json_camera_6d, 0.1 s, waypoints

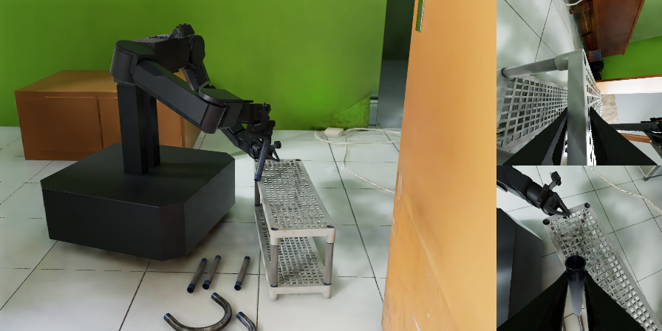R 68 -87 1918, 29 59 75, 91 6 -40, 23. L 121 -11 2159, 66 48 -58, 0 -77 -64, 32. Camera 972, 0 -94 -34
{"right": {"position": [0.068, -0.087, 1.918], "rotation": [0.287, -0.804, 0.521, 0.913, 0.065, -0.402], "gripper": 0.023}, "left": {"position": [0.121, -0.011, 2.159], "rotation": [0.751, -0.422, 0.508, -0.003, -0.772, -0.636], "gripper": 0.032}}

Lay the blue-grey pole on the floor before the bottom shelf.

{"right": {"position": [0.059, -0.061, 1.902], "rotation": [0.280, -0.789, 0.547, 0.915, 0.047, -0.401], "gripper": 0.000}, "left": {"position": [0.119, -0.006, 2.164], "rotation": [0.760, -0.413, 0.502, 0.014, -0.761, -0.648], "gripper": 0.027}}
